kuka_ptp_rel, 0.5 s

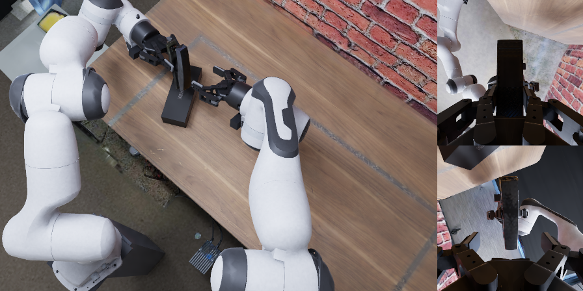R joints 12 34 24 -97 87 129 29, 557 288 269, -6 97 -25, -93 4 37, 85. L joints 38 55 1 -74 -62 55 -106, 550 402 227, -8 -100 5, 95 -10 -31, 35. Camera 184 -79 1325, 22 19 -96, 65 -76 0

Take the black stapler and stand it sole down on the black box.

R: PTP_REL {A1 2.83, A2 3.20, A3 0.46, A4 4.07, A5 -0.02, A6 2.71, A7 1.02}
L: PTP_REL {A1 0.72, A2 -1.18, A3 -0.11, A4 -5.52, A5 -4.39, A6 0.86, A7 -4.06}
L: GRIP(0.2)
